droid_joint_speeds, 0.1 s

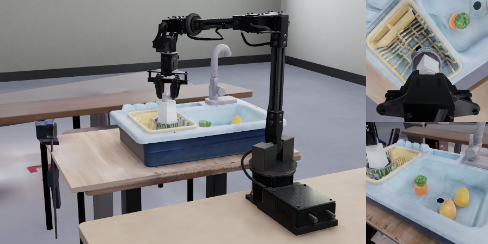R joints 22 0 6 -1 84 63, 287 116 162, 0 1 -100, -66 -75 -1, 24. Camera -860 599 450, 87 -40 -28, -42 -91 0

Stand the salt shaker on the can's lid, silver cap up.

[0.00, 0.05, -0.06, -0.01, 0.08, 0.00, 0.24]
